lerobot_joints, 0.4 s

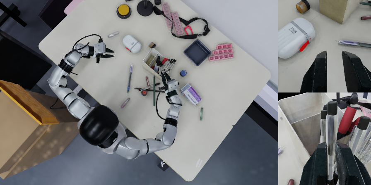R joints -52 -43 50 28 63 -4 35, 391 -43 113, 50 86 -14, 85 -51 -9, 8. L joints -9 71 9 -1 -43 27 -57, 299 226 133, 55 -66 -51, -77 -64 1, 16. Camera 138 -98 1328, 8 8 -99, 63 -77 -1
{"right_j1.pos": -51.8, "right_j2.pos": -43.2, "right_j3.pos": 50.1, "right_j4.pos": 28.1, "right_j5.pos": 63.2, "right_j6.pos": -3.6, "right_j7.pos": 35.3, "right_grip.pos": 10, "left_j1.pos": -8.9, "left_j2.pos": 70.7, "left_j3.pos": 9.4, "left_j4.pos": -1.2, "left_j5.pos": -43.0, "left_j6.pos": 26.8, "left_j7.pos": -57.4, "left_grip.pos": 20}

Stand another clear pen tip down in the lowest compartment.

{"right_j1.pos": -51.9, "right_j2.pos": -43.1, "right_j3.pos": 49.8, "right_j4.pos": 28.1, "right_j5.pos": 63.3, "right_j6.pos": -3.9, "right_j7.pos": 35.3, "right_grip.pos": 0, "left_j1.pos": -8.9, "left_j2.pos": 70.7, "left_j3.pos": 9.4, "left_j4.pos": -1.2, "left_j5.pos": -43.0, "left_j6.pos": 26.8, "left_j7.pos": -57.4, "left_grip.pos": 19}
